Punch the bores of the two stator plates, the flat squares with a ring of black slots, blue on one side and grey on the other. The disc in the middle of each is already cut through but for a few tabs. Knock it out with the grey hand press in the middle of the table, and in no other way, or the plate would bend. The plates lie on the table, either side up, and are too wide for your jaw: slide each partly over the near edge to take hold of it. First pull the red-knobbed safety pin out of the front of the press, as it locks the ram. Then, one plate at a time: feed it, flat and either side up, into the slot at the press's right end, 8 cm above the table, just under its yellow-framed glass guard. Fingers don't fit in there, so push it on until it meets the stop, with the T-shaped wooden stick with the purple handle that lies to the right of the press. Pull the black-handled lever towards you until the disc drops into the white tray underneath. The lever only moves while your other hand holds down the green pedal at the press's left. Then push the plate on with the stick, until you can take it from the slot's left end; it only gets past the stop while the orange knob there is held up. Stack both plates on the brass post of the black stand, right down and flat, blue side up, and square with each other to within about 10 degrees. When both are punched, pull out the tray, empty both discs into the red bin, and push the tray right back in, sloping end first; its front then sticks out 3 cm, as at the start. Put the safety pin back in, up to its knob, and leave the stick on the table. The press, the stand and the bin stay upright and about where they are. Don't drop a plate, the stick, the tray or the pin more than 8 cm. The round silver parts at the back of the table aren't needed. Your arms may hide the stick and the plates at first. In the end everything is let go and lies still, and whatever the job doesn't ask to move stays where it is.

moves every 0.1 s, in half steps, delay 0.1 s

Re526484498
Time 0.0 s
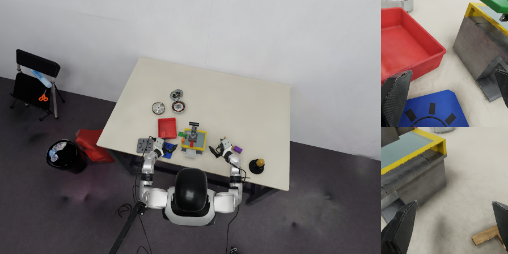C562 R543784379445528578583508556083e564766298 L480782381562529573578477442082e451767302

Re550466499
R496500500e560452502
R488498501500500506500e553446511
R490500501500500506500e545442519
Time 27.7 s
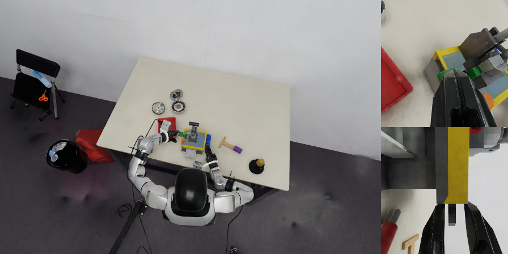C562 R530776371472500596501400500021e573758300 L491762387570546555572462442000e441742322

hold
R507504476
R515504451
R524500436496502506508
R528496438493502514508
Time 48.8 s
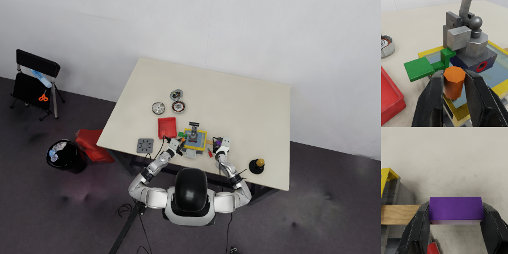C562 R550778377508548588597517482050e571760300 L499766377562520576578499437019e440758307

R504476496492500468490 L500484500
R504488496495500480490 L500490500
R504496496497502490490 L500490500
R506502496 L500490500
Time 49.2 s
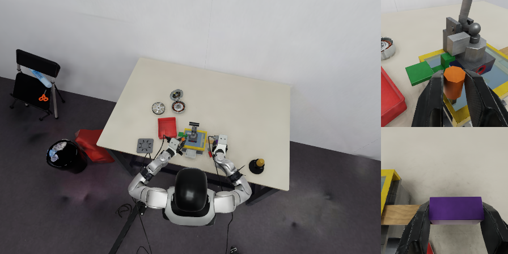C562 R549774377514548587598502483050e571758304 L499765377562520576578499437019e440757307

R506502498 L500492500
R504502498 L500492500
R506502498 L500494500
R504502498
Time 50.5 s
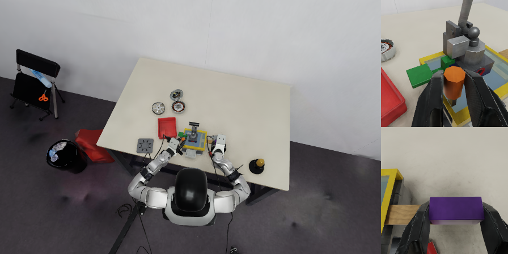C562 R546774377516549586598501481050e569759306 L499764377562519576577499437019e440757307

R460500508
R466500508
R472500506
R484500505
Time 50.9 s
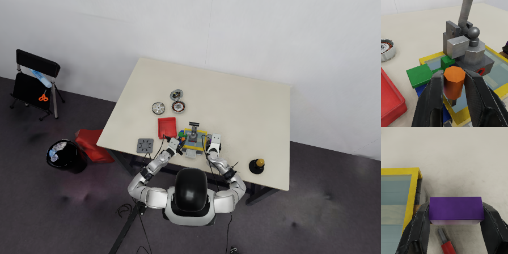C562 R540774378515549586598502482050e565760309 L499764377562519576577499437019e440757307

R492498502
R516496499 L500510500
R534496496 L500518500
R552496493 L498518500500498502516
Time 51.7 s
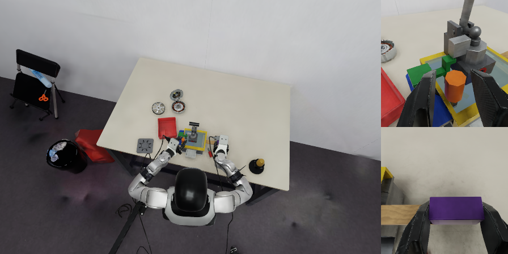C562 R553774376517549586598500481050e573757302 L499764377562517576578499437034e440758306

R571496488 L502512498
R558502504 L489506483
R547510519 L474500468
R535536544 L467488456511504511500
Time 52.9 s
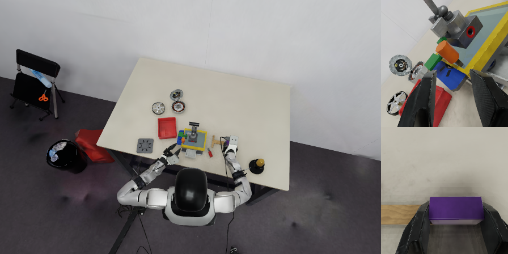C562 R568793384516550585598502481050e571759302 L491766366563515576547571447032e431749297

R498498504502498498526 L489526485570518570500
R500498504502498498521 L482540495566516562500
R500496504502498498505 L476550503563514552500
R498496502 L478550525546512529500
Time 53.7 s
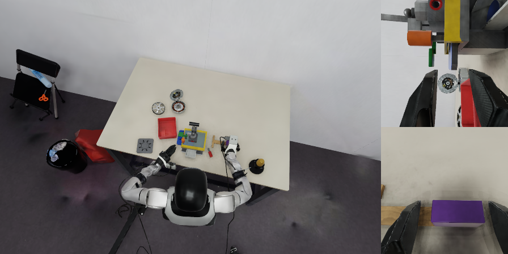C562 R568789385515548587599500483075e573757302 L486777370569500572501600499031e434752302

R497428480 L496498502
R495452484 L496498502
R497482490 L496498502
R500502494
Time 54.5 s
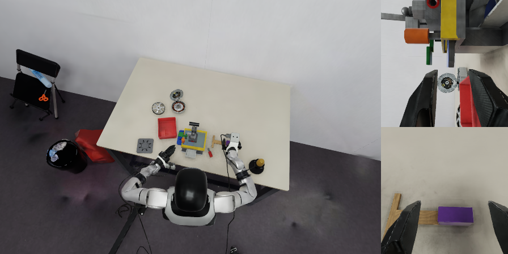C562 R568780383514548586599501483075e576754301 L485776371569500572501600499031e434753302

hold
hold
hold
L511500511
L522500525
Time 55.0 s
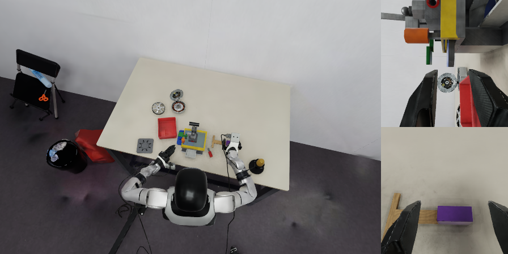C562 R568780383515548586599501483075e576754301 L485776371569500573501600499031e435753303

L532502536
L534506536
L528508528
L521508523
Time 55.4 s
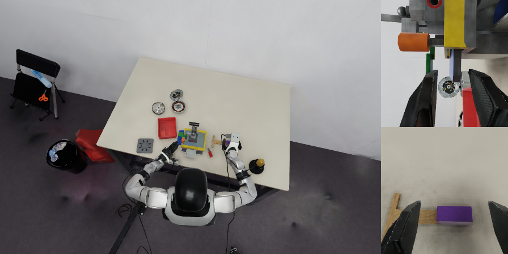C562 R568780383515548586599501483075e576754301 L490776377569499573502600500031e438755307

L513506511
L508504505
L506502500500500502470
L506500500500500502470
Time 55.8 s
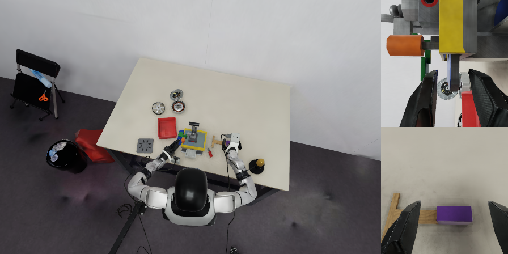C562 R568780383515548586599501483075e576754301 L492777379568500573501600499016e440756309

L506498500500502500484
L508500498500502500495
L506502498500502500495
L504502498500500500495
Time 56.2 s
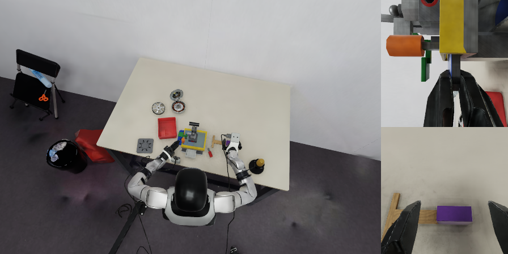C562 R568780383515548586599501483075e576754300 L492776379568499573501600500007e440756309

R496496494504498492495 L490500501
R493492490507496486495 L478500503
R485486487515494475489 L464500506
R481480487520490469492 L458500509
R477474483524488460485 L447502511
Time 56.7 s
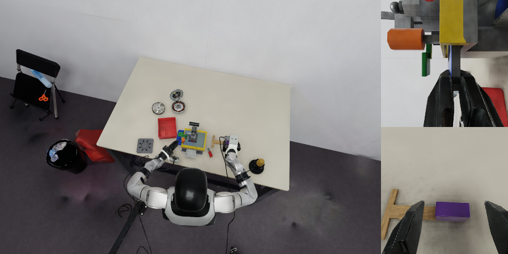C562 R567780380517544588598493484065e576755298 L490776379569499572500600500007e439755309

R475470482527486454489 L439502514
R464464474529480448485 L429502514
R458458467531476442489 L427502515
R449452459528470438488 L417498517498480500495
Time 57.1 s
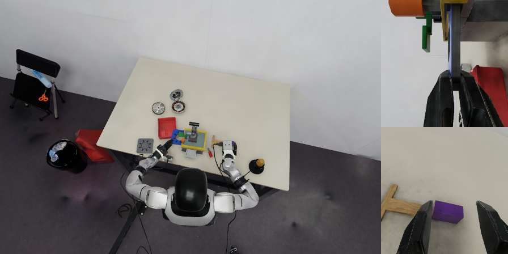C562 R564774375519522596592463490044e578754293 L480776381570499571501600500007e437752309

R443450455526468438493 L409496520498462500495
R439450450522464441494 L423480513500458500495
R436452444518462441500 L450448507506464496495
R439456446517458443500 L493412488510480493495
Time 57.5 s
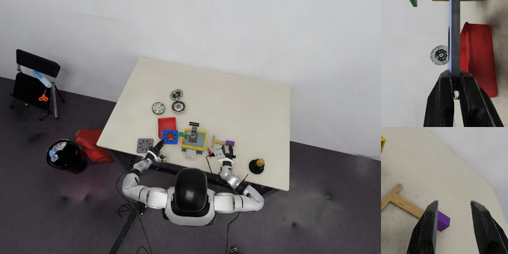C562 R557766369507506600576435498035e581749290 L468778382557505582498600496007e434750305

R441460448517454447500 L518394475510490495495
R445468453517450451500 L545374455510498495495
R445472455517446455500 L561366446508502494495
R452476461518444459500 L586386433508510494495
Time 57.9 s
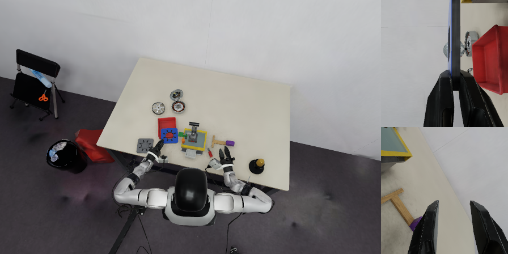C562 R549759361481496598549413506034e585737287 L471764375552504586497600497007e428744298

R458482465518442459500 L604410428508518494495
R466490468518442463500 L616450427508534496495
R470494472516442465500 L624478426508546500495
R476498473514446467500 L613500445504566500495
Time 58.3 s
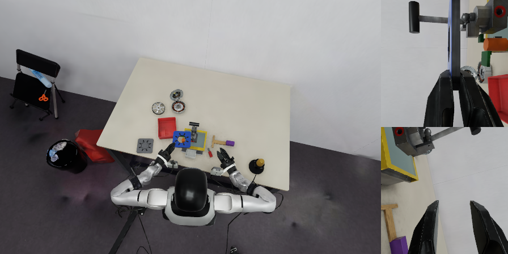C562 R543754356448493585523403506034e586728286 L489751363563501577501600498007e427740297

R483498477512452469500 L600506460502580502495
R487498481510460473500 L567512480498574502495
R491500483509466477500 L547512487494562498495
R495504488503480486500 L522510493494536496495
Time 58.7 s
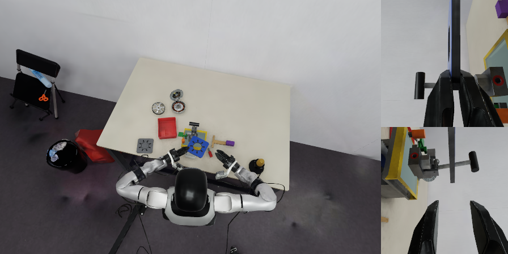C562 R539752352423498564502400500034e586726287 L508751357592501538498600502007e431743307

R500506494500492494500 L504502498496514496495
R502506500 L494496502
R502504502 L496490504
R502504502 L496490504
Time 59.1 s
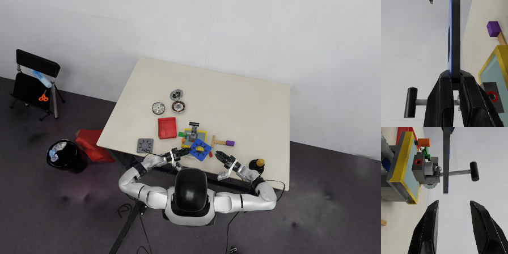C562 R539752351421500561500400499034e586726288 L509753356595502532497600500007e432743310

L496488504500498494495
L498490504
L498492504
L498494502
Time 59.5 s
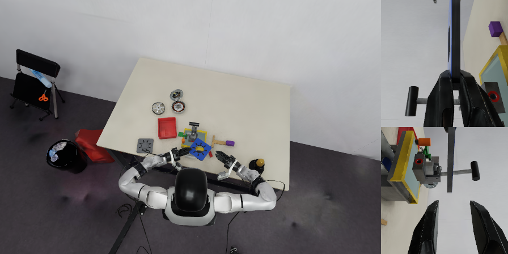C562 R539752351421500561500400500034e586726288 L509752356595501532499600500007e432743310

L500496502
hold
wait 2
R485498511500498500500
R469498522
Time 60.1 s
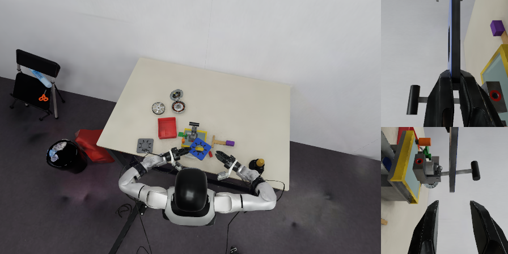C562 R539752351421500561500400500034e586727288 L509752356595500532500600500007e432743310

R456498533500498500500
R452500539500498500500
R462500530
R475502524
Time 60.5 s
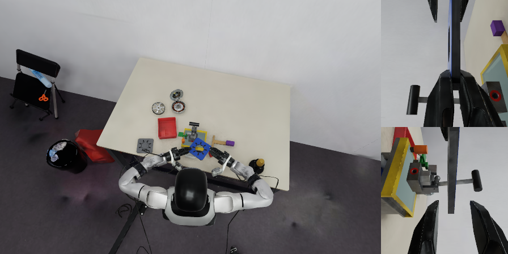C562 R529752357419499558501400499034e586733293 L509752356595500532500600500007e432743310

R491502513
R494500506
R500500502500500500466
R498498502500500500466
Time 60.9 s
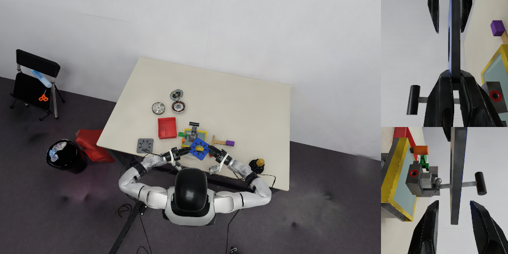C562 R528752359419500559499400500027e585735294 L509752356595500532500600500007e432743310

R500498502500500500480
R498498500500500502494
R498498500500500502494
R498498500500500500494
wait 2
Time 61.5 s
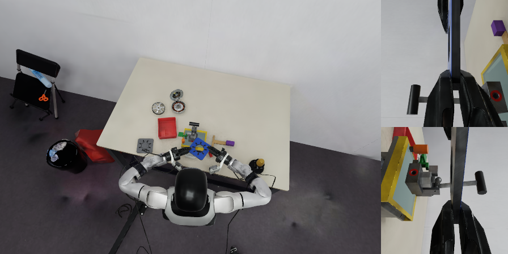C562 R528752359420500559499400500007e585735295 L509752357595500532500600500007e432743310

hold
hold
L500500498500500500525
L500500498500500500525
L500500498500500500517
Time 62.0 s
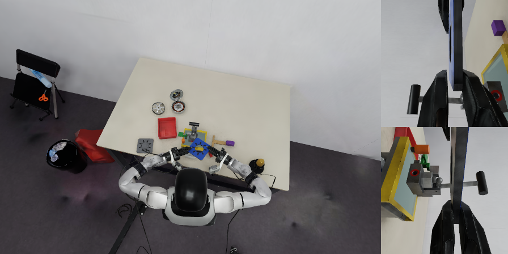C562 R528753359420501559499400501007e585735295 L509752356595500532500600500020e432743310

R502496500
R502496500
hold
hold
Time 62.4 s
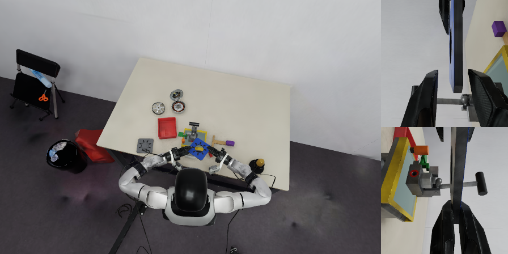C562 R528752359419501559499400500007e585735295 L509751356595499532501600500030e432743309

R523498509 L475504491
R543498515502502500494 L451504483
R581504507502520500494 L424514495500484502510
R606512492500538500494 L410520510500470500510
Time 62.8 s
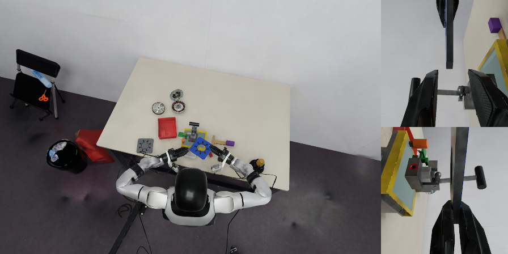C562 R533752360420500561500400500007e585733294 L503753355594501535500600499032e430741306

R623516474500552500494 L394536539496448496518
R624508468504558504494 L386544561494434494514
R628510464504558502494 L374554574477428489511
R632514462504554502494 L365558580465430482505
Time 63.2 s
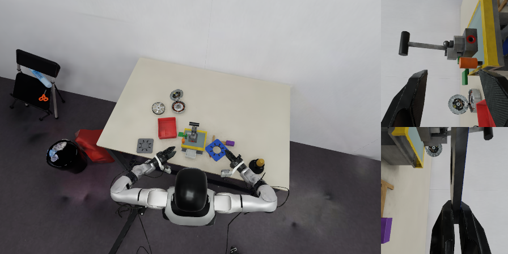C562 R555756355442501582499400501007e586723285 L485760361579502561503600494052e427738298

R636520460502548500494 L363562579452434473500
R642522455500546500494 L362568575444438467500
R645526453498548498494 L378562562437438454500
R645526449496548498494 L391554553436434444500
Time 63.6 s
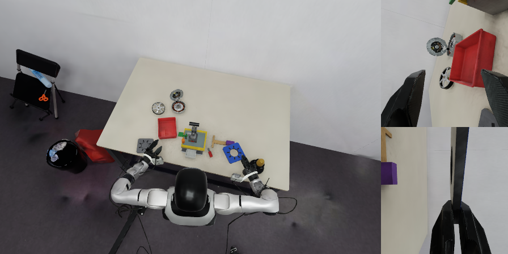C562 R580759347471498596502400499007e585719283 L459772376547515587530590468055e427740298

R645526449496558498494 L416542539440432436500
R645528445496568498494 L432532532442432433500
R625524452496566498494 L451524523444434429500
R608522457496562496494 L459524519445434427500e507512514
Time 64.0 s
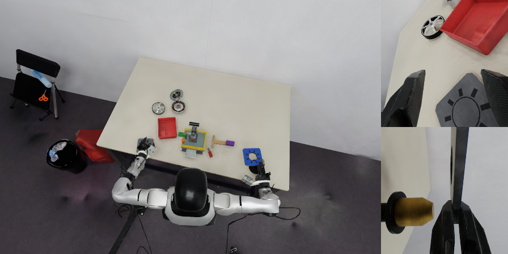C562 R603762340507498600503400498007e585720282 L446778382519534592575556464055e428741299

R566516470494538496494 L463526514446436429500e509516521
R535514478492518496494 L463524512448438431500
R513512485492506496494 L463518510457448445500
R509512487492504496494 L466520504463458454500
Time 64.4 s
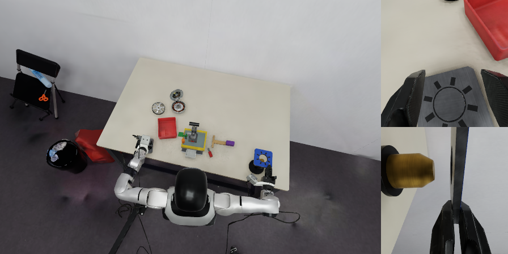C562 R610763338522497597502400497007e586721281 L441781385505555583599511487055e429743303

R509512487492502496494 L478516499476476475500
R507512488492502496494 L486508499489488489500
R505508490494500496494 L492504498
R502506494 L494498502
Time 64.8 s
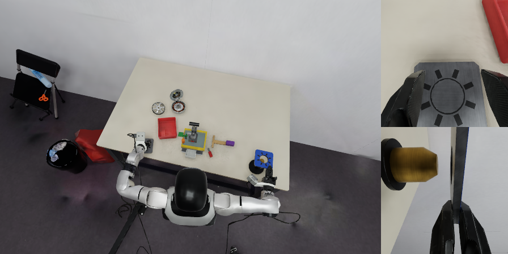C562 R611764336524500597501400499007e586721281 L439783384504563578600499496055e430743306

L494498502
L494498502
hold
hold
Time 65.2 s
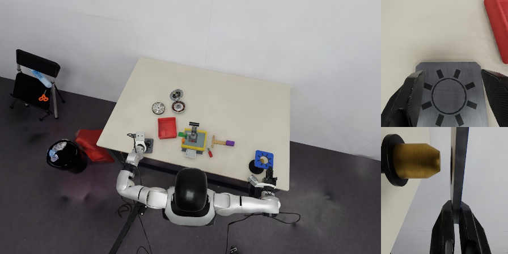C562 R612764336524500597501400500007e586721281 L439783385503563578600499497055e430743306

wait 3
R496506504
R492514506502502498494
R494524506
R496528506
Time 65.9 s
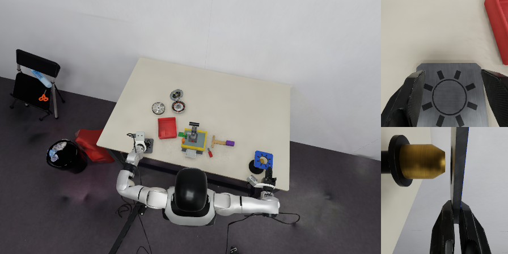C562 R611766336525500597500400500007e586723281 L439783385503563578600499497055e430743306

R500526506
R500524506
R500526506
R502528504
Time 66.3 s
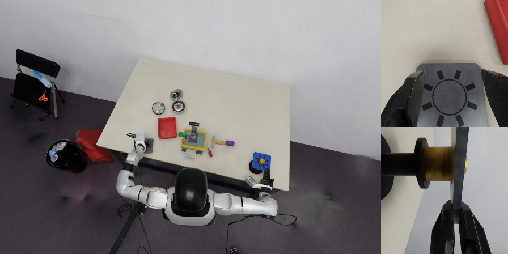C562 R611773336525500597501400500007e586730280 L439783385503563578600499497055e430743306

R502530504
R502530504
R502518502
R500506502
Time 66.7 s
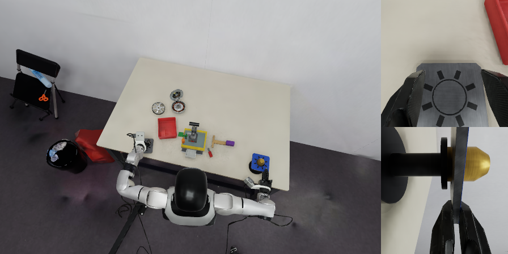C562 R611778336525500597500400500007e586735280 L439783385503563578600499497055e430743306

R500500504500500500518
R498500504500500500518
R498500502500500500513
R498500502
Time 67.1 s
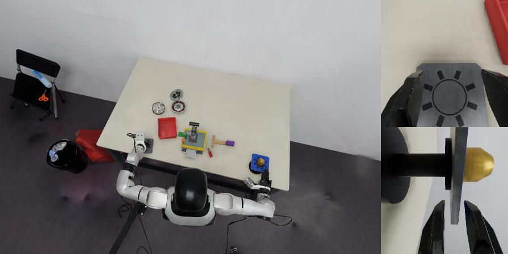C562 R611778337524500597499400500023e586735280 L439783385503563578600499497055e430743306

hold
hold
hold
R507500490
R515500477
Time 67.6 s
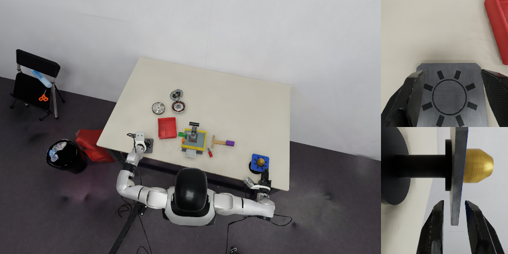C562 R611778337524500597499400500023e586735280 L439783385503563578600499497055e430743306

R524498464
R525500456
R529500448
R531498444
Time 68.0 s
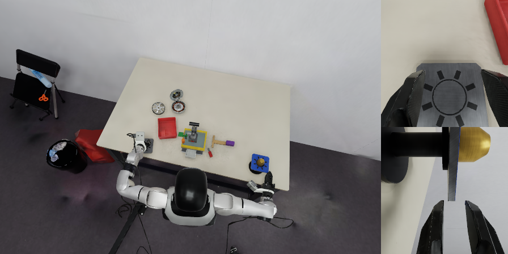C562 R615777331525499597499400499023e586736279 L439783385503563578600499497055e430743306

R522498461
R509500479
R502504492
R500506494
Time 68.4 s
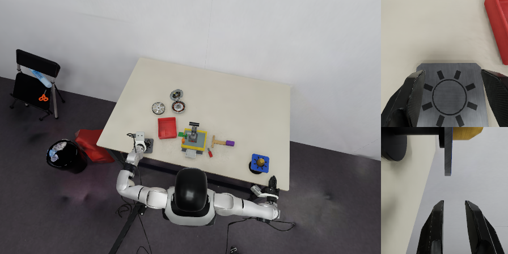C562 R618776326524498597499400499023e585737277 L439783385503563578600499497056e430743306

R502506492
R500506494
R500504496
R500502496
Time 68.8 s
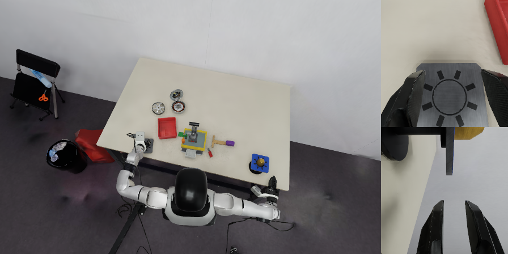C562 R618777326524499597499400499023e585738277 L439783385503563578600499497056e430743306

hold
hold
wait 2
L501508518490500501500
L500516536480500501500
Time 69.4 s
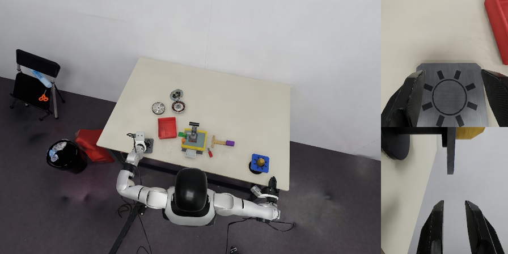C562 R618777325524499597499400499023e585738277 L439782386503563578600498497056e433742310

L495538550464500504500
L485558551452498507500
L478572527458498509500
L464578498471494512500
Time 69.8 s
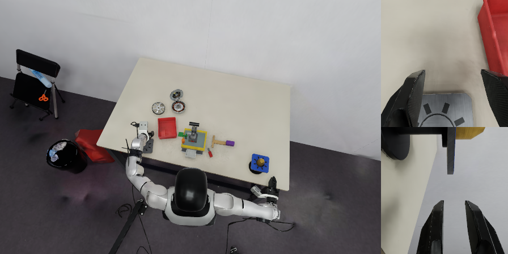C562 R618777325524499597499400499023e585738277 L444786399507575565600494495056e442740324

L463566484485496511500
L480540493495500508500
L486522497500502506500
L490518499500502506500
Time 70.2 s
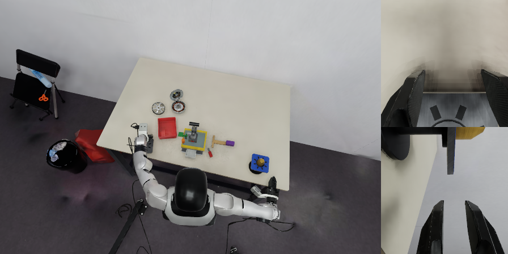C562 R618777325524499597500400499023e585738277 L439795396503580560600497499056e450740330

L494512500500502506500
L494512494496502506500
L496510492494502506500
L495510490494502506500
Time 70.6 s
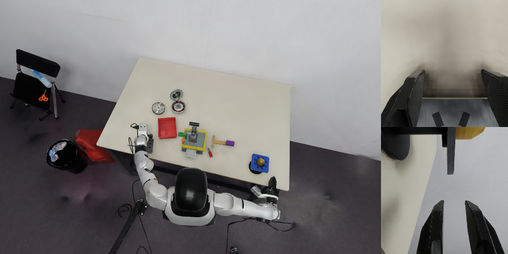C562 R618777325524499597500400499023e585738277 L439796398503578562600497499056e451740330

L495512482494502506500
L499514476494504504500
L502514466490502501500
L504514460484500499500
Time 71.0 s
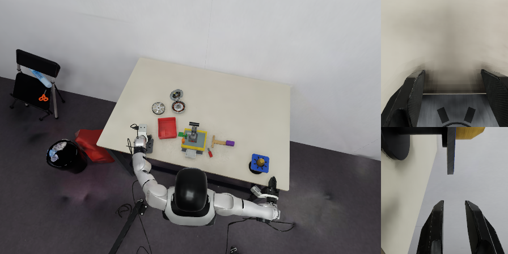C562 R618777325524499597500400499023e585738277 L438796396502578562600500497056e447741328

L507512451476500499500
L507512445472500500500
L505512444474500500500
L503510448478500499500
